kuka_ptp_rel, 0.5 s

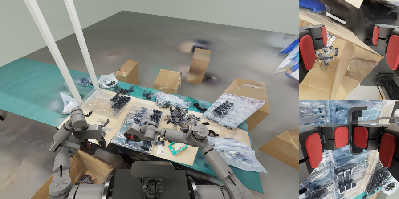R joints 3 116 1 -51 -97 -64 94, 493 169 112, 26 42 -87, 22 85 48, 2. L joints -148 -61 125 -111 -73 133 -66, 380 432 157, -1 -1 -100, 1 -100 1, 106. Camera -116 28 1238, 70 -2 -71, 0 -100 3

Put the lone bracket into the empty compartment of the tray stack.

R: PTP_REL {A1 -3.86, A2 -0.26, A3 1.16, A4 -0.25, A5 -4.39, A6 0.00, A7 -0.11}
R: GRIP(0.0)
